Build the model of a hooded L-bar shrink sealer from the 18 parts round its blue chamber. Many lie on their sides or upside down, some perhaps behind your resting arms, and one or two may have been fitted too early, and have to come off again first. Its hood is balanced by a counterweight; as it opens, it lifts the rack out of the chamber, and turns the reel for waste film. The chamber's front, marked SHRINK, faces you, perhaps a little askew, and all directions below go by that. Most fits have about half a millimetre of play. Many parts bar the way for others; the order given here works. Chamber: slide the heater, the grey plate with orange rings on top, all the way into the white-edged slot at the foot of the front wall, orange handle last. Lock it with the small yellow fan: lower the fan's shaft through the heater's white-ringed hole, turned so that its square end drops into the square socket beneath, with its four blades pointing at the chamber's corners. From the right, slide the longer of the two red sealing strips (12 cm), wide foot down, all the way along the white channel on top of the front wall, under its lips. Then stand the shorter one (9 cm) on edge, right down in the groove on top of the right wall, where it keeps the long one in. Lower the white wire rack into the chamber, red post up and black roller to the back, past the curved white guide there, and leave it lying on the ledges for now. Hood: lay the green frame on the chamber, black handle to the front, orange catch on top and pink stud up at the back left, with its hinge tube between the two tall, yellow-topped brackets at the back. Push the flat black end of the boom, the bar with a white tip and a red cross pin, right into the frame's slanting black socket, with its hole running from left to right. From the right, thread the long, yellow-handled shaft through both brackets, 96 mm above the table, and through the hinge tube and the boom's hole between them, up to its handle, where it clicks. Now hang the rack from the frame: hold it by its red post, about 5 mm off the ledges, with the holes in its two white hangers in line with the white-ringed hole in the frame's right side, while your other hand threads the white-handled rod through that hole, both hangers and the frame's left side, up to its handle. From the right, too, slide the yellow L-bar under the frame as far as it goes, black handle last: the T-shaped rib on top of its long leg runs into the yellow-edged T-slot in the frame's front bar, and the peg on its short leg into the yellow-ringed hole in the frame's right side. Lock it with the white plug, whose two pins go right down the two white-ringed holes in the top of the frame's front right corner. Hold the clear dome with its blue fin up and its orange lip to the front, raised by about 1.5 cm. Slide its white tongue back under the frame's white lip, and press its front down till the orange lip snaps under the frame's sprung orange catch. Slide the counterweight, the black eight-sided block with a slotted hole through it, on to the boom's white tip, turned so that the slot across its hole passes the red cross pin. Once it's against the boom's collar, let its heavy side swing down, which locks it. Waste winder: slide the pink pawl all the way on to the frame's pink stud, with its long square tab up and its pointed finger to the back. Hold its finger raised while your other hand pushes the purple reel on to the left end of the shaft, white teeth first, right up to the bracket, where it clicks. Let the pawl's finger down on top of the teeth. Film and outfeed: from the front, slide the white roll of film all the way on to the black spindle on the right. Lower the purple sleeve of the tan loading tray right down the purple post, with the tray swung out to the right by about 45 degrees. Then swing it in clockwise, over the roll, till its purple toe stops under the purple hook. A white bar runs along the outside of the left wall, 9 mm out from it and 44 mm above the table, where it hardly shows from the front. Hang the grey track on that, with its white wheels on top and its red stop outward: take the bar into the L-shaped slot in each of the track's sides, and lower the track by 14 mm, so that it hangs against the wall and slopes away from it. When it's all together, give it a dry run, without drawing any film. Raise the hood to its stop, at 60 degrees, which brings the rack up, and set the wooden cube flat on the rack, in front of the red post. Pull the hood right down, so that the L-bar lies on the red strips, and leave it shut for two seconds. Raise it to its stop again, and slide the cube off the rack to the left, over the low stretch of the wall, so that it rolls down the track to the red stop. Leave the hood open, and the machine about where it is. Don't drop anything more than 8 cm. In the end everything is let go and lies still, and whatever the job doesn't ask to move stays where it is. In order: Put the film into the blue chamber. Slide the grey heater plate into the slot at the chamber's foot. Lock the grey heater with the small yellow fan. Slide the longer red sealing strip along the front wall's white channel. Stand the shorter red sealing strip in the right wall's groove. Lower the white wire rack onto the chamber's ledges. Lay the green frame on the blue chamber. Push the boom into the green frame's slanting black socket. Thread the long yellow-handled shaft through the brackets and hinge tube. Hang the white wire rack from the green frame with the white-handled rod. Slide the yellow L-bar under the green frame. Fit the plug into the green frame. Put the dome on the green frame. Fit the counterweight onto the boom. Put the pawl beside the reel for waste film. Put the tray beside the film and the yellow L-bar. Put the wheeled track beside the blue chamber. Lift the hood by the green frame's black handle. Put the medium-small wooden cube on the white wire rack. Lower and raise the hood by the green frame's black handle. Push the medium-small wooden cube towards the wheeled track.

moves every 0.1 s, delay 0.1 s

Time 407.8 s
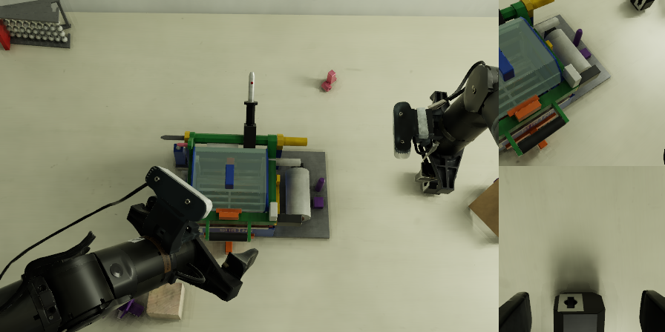C565 R582690342496600504510497599065 L499657300555569547576480439099

R519507498496503496500
R516507498497502497500
R514506498497502497500
R514506498497502497500
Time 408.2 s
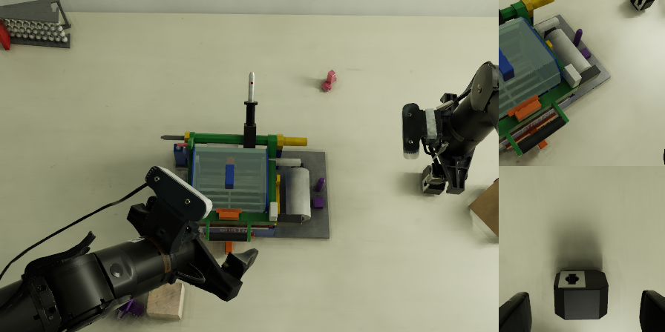C565 R586691342499600502511499599065 L499657300555569547576480439099

R514506498497502497500
R513506498498502498500
R510506498
R507505498
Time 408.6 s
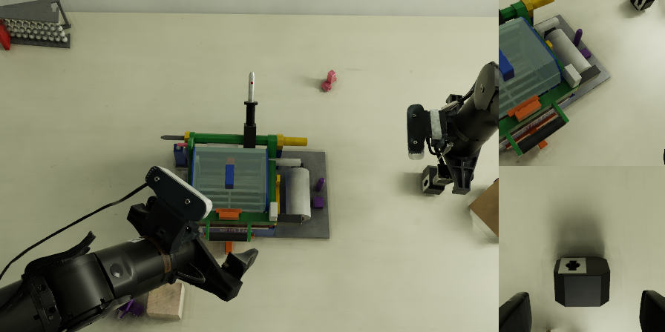C565 R589691341502600500512500599065 L499657300555569547576480439099

R506505499
R505505499
R505505499
R505505499
R504504499
R502503499
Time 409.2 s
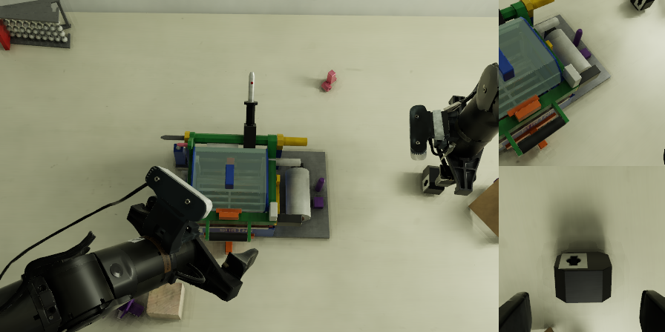C565 R590692341502600499513501599065 L499657300555569547576480439099

R501502500
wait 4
R500508500
R500516500501500499500
R501526501
